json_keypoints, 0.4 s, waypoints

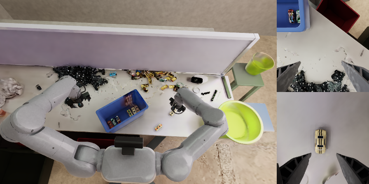R 419 -320 67, 0 0 -100, 68 73 0, 50. L 351 357 261, 0 0 -100, -57 82 0, 82. Camera -13 -34 1224, 44 1 -90, 5 -100 1
{"right": {"points": [419.3, -320.4, 187.2, 395.7, -345.7, 67.1, 443.1, -294.4, 67.3]}, "left": {"points": [351.3, 356.6, 380.5, 322.4, 398.5, 260.5, 380.4, 314.7, 260.6]}}

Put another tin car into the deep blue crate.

{"right": {"points": [420.1, -329.8, 171.9, 396.1, -355.0, 51.9, 444.3, -304.7, 51.9]}, "left": {"points": [351.3, 356.6, 380.6, 322.2, 398.6, 260.6, 380.6, 314.3, 260.7]}}
